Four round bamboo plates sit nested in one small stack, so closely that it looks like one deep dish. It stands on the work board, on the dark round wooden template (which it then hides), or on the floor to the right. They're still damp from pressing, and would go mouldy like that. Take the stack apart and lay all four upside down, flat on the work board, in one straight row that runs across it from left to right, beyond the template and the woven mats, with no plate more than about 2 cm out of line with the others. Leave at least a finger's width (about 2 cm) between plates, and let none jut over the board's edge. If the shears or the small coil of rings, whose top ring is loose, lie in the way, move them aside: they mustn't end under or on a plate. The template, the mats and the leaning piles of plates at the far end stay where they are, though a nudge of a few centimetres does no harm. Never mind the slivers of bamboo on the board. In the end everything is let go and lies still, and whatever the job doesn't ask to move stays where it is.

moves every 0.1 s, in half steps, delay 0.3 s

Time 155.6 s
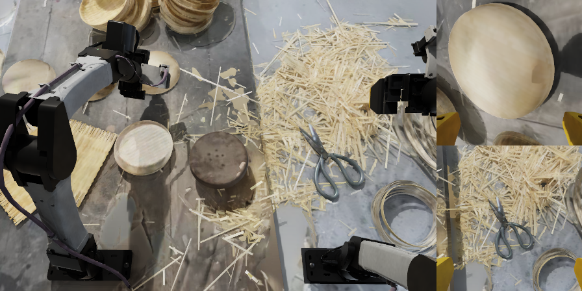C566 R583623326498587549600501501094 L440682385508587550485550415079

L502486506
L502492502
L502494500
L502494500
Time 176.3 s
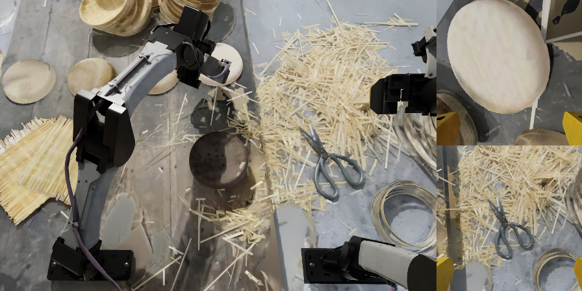C566 R583623326498587549600501501094 L484680393521586546462550422079

L467452472493460482500
L458426468495454478500
L448408466497450478500
L438408463497446478500
L426418459493444480500
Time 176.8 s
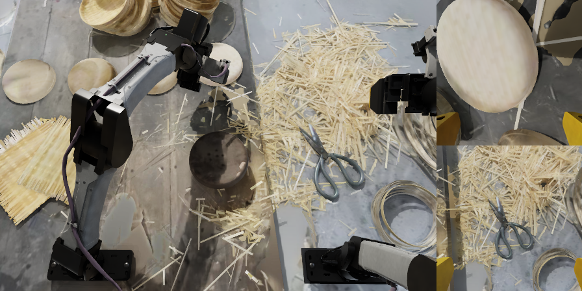C566 R583623326498587549600501501094 L482680389520588544476548415079

L418428456491444480500
L416432454493444480500
L414432450493446480500
L415432448493448482500
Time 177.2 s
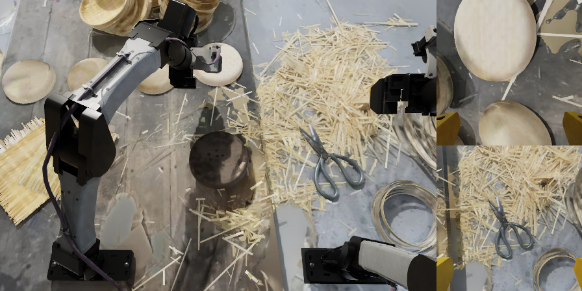C566 R583623326498587549600501501094 L475668383518588545503545411079

L419436448495450482500
L436450459497460486500
L436456455497462488500
L430458451495460488500
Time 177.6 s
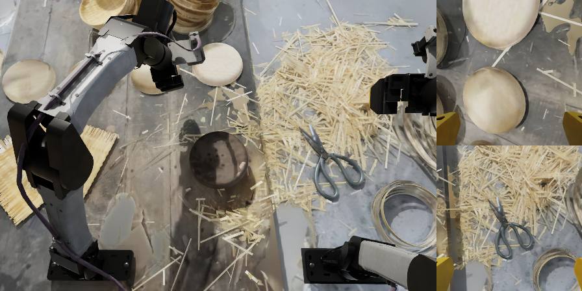C566 R583623326498587549600501501094 L462657375515588545532539414079

L434462453496464490500
L432456453497462488500
L429456447497462488500
L434464451497466488500
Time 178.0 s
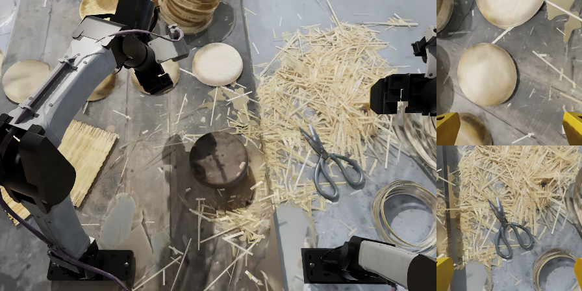C566 R583623326498587549600501501094 L454652369513589545549533420079

L434460449499464488500
L433462443497464486500
L439468447495466488500
L437466447497466486500
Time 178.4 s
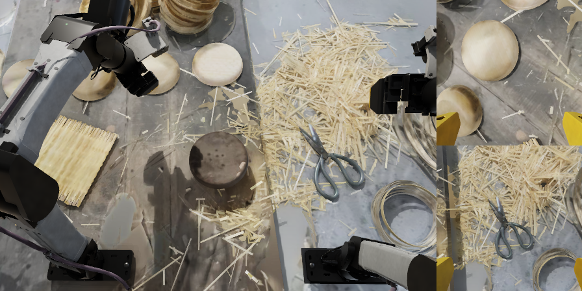C566 R583623326498587549600501501094 L445646363510589545565529429079

L437468441497464484500
L441472443497468486500
L441468441499466486500
L441470439497464486500
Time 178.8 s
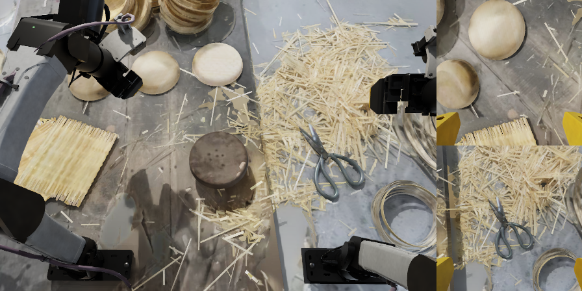C566 R583623326498587549600501501094 L436641356508589544577523440079

L445476443497468486500
L445474443499466486500
L443476437499464486500
L447480440499468488500
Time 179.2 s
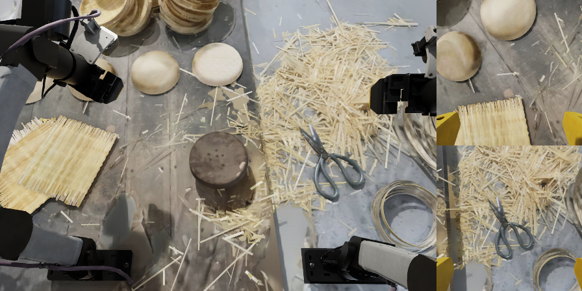C566 R583623326498587549600501501094 L426635348505589545589516457079

L447478438499466488500
L451482438499468486500
L453484442499468488500
L470490457500480492500
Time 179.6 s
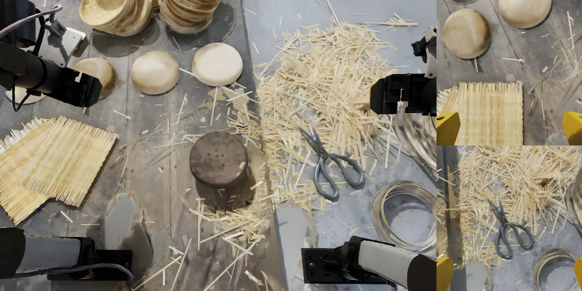C566 R583623326498587549600501501094 L417630339503589545596510473079

L476494463500482492500
L476496465500484494500
L476492463502484494500
L480490465502486496500
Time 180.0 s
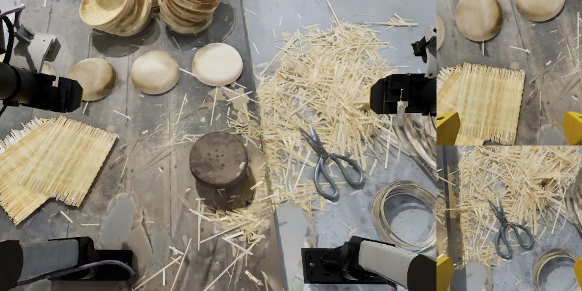C566 R583623326498587549600501501094 L412628334501589545599506486079

L485494469502488496500
L485496475502490496500
L485496475502490498500
L487496473500490498500
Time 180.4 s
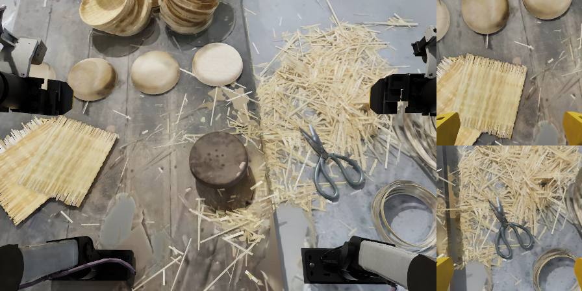C566 R583623326498587549600501501094 L409626331500589545600503493079

L487496473500490498500
L489496478502494498500
L493494482
L497494484
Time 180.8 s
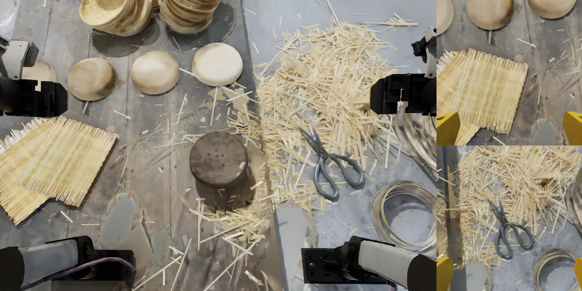C566 R583623326498587549600501501094 L407626329500590544600502497079

L497496486
L497496486
L497496486
L497498488
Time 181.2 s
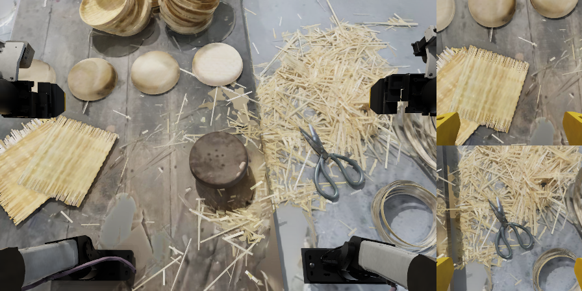C566 R583623326498587549600501501094 L407626328500590544600501498079

L498506492
L500510498
L500508500
L500504500
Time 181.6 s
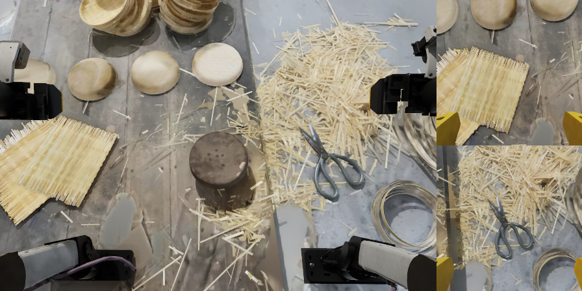C566 R583623326498587549600501501094 L406624326499589546600501499079

L500504502
hold
hold
hold
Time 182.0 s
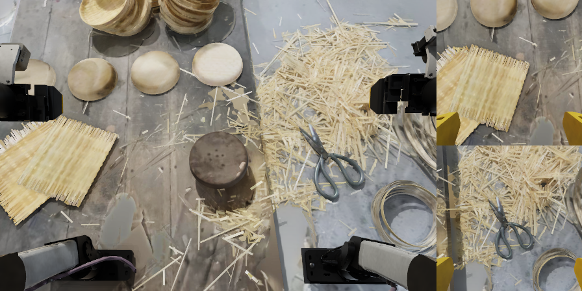C566 R583623326498587549600501501094 L406625326499589546600501499079

L495520524494498500484
L488540545488498499484
L485554563482496499492
L483560569482496499483
L481554569486494501483
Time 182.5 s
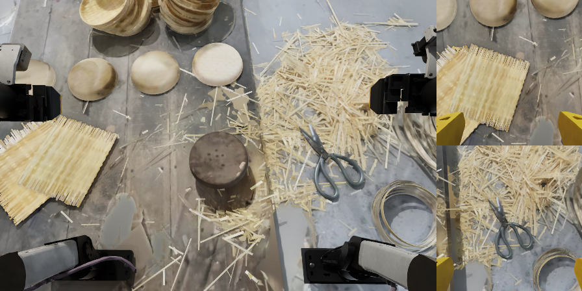C566 R583623326498587549600501501094 L406627328500590543600501499064

L479544569490492502492
L479542569492492504483
L477542573494492504484
L479542571494492504493
